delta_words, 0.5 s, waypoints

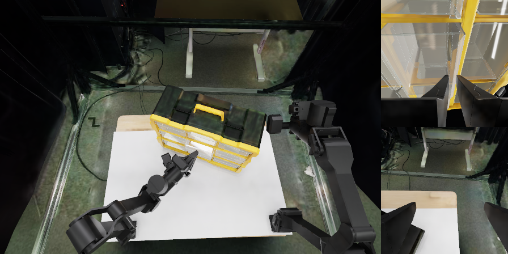R 347 629 341, -2 66 75, 100 -1 3, 86. L 15 721 228, 71 -8 70, -5 -100 -6, 7. Camera 912, -1 90 43, 100 1 0

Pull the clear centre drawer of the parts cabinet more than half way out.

R right 0 L left 20 down 1 near 52 tipaway 0 close 7
